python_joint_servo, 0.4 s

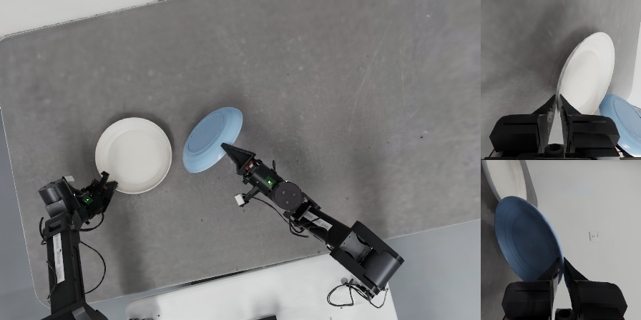R joints 34 106 39 73 -4 -90, 401 -19 179, 80 59 5, -4 -3 100, 5. L joints 11 103 63 -30 32 -35, 387 289 44, 36 -45 -82, 55 -61 57, 5. Camera 284 -30 1311, 7 -1 -100, -23 -97 0
right.servo_j([0.585, 1.850, 0.678, 1.281, -0.073, -1.576])
right.gripper.move(0.005)
left.servo_j([0.196, 1.793, 1.106, -0.532, 0.564, -0.613])
left.gripper.move(0.005)

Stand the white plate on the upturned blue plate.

right.servo_j([0.584, 1.868, 0.621, 1.327, -0.073, -1.577])
right.gripper.move(0.020)
left.servo_j([0.194, 1.788, 1.105, -0.523, 0.580, -0.610])
left.gripper.move(0.000)
